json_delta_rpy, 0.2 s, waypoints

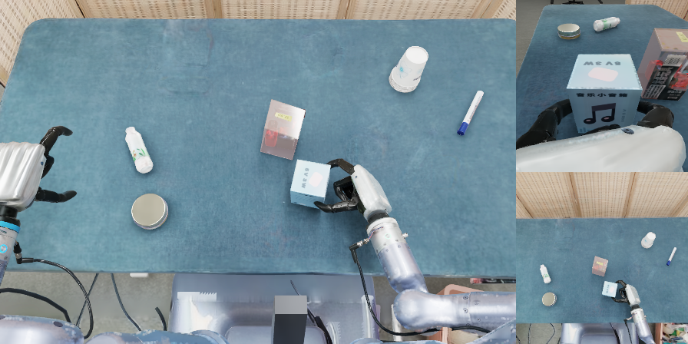R 346 -90 74, 19 89 -41, 98 -19 4, 68, tips -1 86 129, -10 143 143, -21 78 98, -34 85 78, -49 82 68. L 317 379 221, 49 -35 -80, 85 1 52, 96, tips -11 70 140, -2 154 141, 12 81 93, 28 85 80, 45 83 71. Camera 24 35 876, 40 1 -91, 3 -100 0

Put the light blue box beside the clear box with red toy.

{"right": {"position": {"x": -2.3, "y": 2.3, "z": -12.9}, "rotation": {"roll": 4.4, "pitch": 1.6, "yaw": -2.0}, "grip": 0.46, "thumb": {"thumb_x": -0.1, "thumb_y": -0.5, "thumb_z": 0.5}, "index": {"index_x": 0.0, "index_y": 0.1, "index_z": 0.0}}}
